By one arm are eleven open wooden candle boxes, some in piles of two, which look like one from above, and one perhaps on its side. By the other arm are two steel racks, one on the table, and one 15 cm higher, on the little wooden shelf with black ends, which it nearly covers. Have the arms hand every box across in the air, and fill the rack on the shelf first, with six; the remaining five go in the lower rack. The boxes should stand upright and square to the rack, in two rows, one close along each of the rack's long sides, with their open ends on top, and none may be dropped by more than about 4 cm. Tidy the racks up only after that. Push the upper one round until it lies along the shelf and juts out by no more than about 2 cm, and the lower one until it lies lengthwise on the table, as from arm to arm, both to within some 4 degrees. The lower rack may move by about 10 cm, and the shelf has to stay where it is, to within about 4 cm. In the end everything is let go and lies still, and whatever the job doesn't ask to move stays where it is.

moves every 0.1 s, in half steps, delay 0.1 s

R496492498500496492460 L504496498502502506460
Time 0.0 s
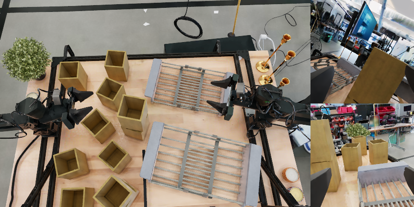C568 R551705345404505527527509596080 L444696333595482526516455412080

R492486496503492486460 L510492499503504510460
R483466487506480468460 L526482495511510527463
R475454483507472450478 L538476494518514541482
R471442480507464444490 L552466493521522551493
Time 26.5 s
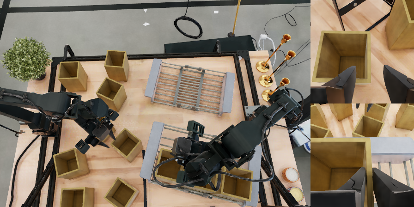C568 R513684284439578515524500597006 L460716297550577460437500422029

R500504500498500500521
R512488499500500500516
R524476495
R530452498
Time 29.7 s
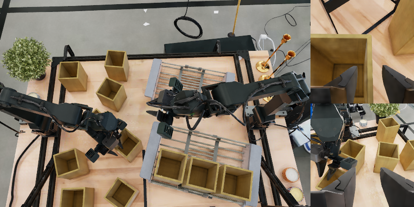C568 R494675317419555520524499597026 L466728291549577460437500422024

L504504498500500500479
L500500500500500500491
L500500500500500500495
L500480500500500500495
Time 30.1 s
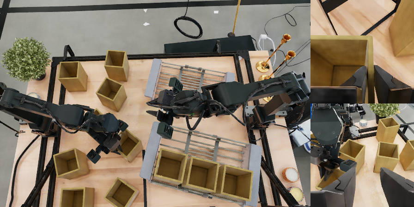C568 R494675317419555520524499597026 L467729290549577460437500423006

L500458500500500500495
L508414508500490502495
L515378517502478504495
L523358527504466508495
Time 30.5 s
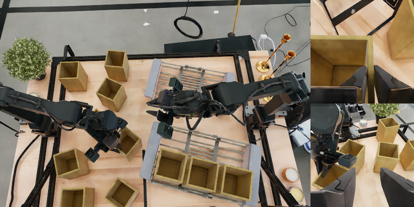C568 R494675317419555520524499597026 L468718291549578462440499420006

L526358535505458512495
L526370537505456512495
L526380539507458512495
L519416529506470508495
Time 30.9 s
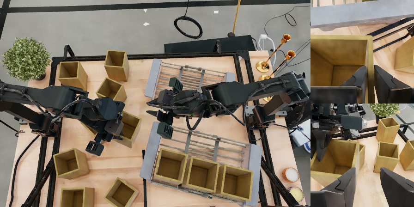C568 R494675317419555520524499597026 L473691298551584479465498406006

L511448519504482506495
L506480506502492502495
L502492502
hold
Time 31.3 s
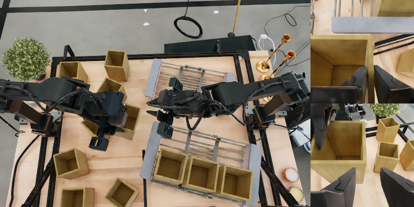C568 R494675317419555520524499597026 L475682301549586487475500403006

hold
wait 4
R486500503
R474502507
R441504513
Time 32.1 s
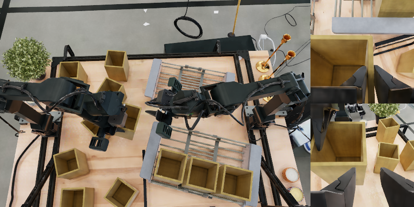C568 R493675318419555521524500597026 L475682301549586487475500403006

R415508518498500502500
R417514518
R429520514
R455516510500498500494
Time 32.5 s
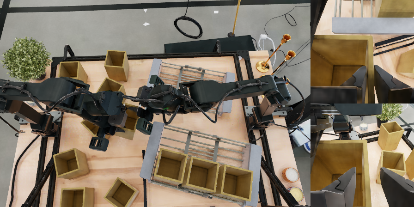C568 R478678321419555520525501597026 L475682301549586487475500403006

R474512507500500500494
R490504501500500500476
R494500500502500500480
R498500500502500500491
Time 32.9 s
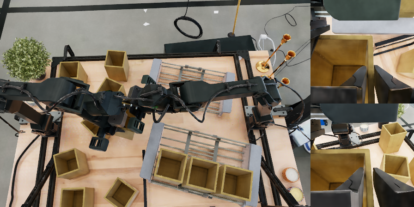C568 R473680322419555520525501597008 L475682301549586487475500403006

R500502500500500500495
R500502500500500500495
R500502500500500500495
hold
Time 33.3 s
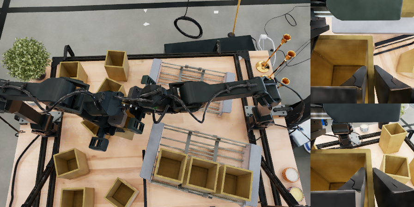C568 R473680322419554520524501597006 L475682301549586487475500403006

L500500500500500500525
L500498500498500500525
L492486504500500500519
R500496500 L482476505
R500494500 L453460512
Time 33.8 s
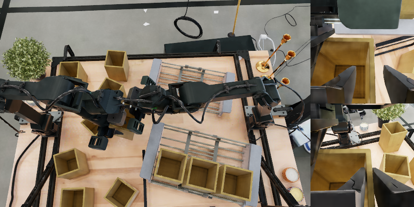C568 R473681322419555520524500597006 L475680301550586487476500403029

R500496500 L429448516
R506488498502492498495 L425468526500492502500
R514478497502484498495 L434496533500482502500
R522444493506464498495 L456526544500468502500
